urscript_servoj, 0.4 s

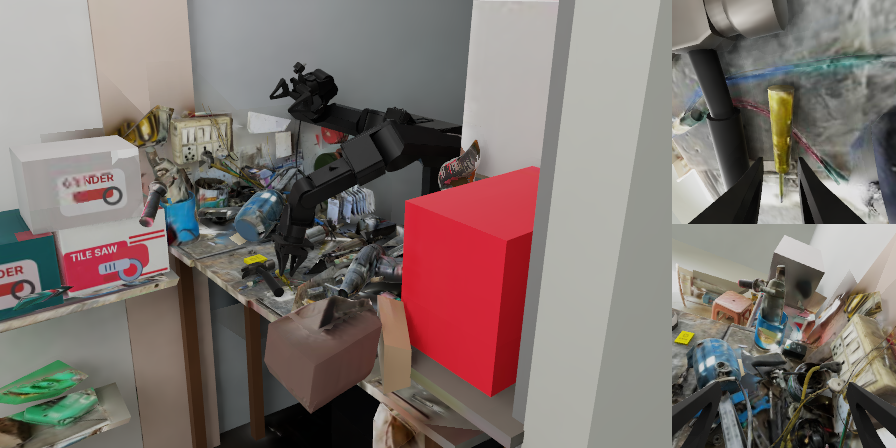R joints -108 75 64 -140 -70 -45 82, 341 -299 392, 93 1 -36, 12 -95 30, 99. L joints -77 -165 41 52 59 -51 -16, 610 179 33, 23 -5 -97, -96 17 -23, 26. Camera 1378 1548 740, -53 -78 -34, -83 56 0
servoj([-1.8864, 1.3028, 1.1229, -2.4501, -1.2189, -0.7802, 1.4310]) # right
rq_move(2) # right
servoj([-1.3481, -2.8775, 0.7194, 0.8999, 1.0297, -0.8818, -0.2855]) # left
rq_move(189) # left

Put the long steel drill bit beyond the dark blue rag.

servoj([-1.1065, -2.7994, 0.7570, 1.2951, 0.8870, -0.9260, -0.2773]) # left
rq_move(188) # left
